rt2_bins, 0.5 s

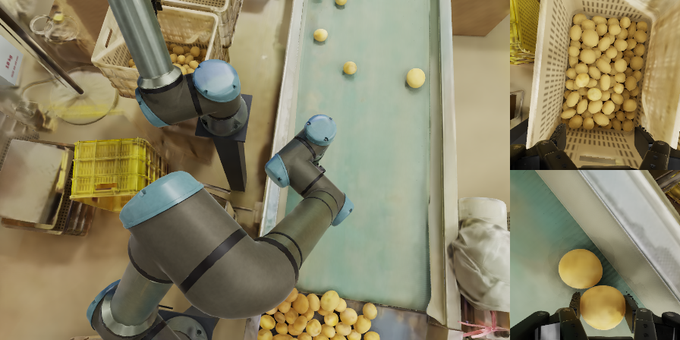R 275 230 499, 0 0 -100, -77 64 0, 49. L -337 741 466, 0 -1 -100, -9 100 -1, 75. Camera 162 -72 1526, -4 25 -97, 99 15 0

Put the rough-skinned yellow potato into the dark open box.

0 107 89 196 128 128 128 227 128 128 128 128 128 128 37
